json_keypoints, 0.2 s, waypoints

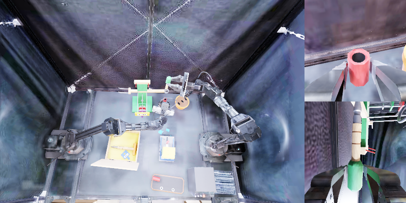R 324 -126 332, 23 96 -16, -97 24 -1, 28. L 315 -127 90, 96 -19 -23, -19 -98 1, 23. Camera -228 18 1229, 42 -4 -91, 1 -100 5
{"right": {"points": [296.2, -241.3, 351.3, 347.7, -131.9, 332.7, 301.1, -120.6, 332.1]}, "left": {"points": [200.5, -104.8, 117.0, 311.0, -148.5, 90.0, 319.3, -106.2, 89.6]}}

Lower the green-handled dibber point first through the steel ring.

{"right": {"points": [298.1, -242.0, 319.6, 335.5, -129.6, 297.8, 316.0, -124.9, 297.8]}, "left": {"points": [211.9, -103.1, 103.8, 324.4, -134.8, 75.1, 328.3, -115.2, 75.4]}}
